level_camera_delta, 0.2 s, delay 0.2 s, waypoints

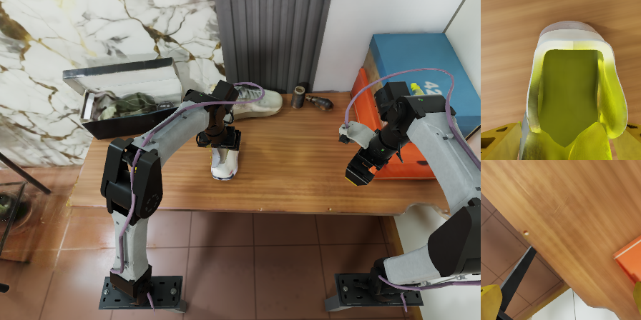R 298 668 379, -13 99 9, 64 2 77, 93. L -76 748 497, 7 97 21, 99 -4 -15, 65. Camera 844, -2 86 51, 100 3 0

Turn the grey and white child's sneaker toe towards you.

R499500499500500499501 L484508509509480505463
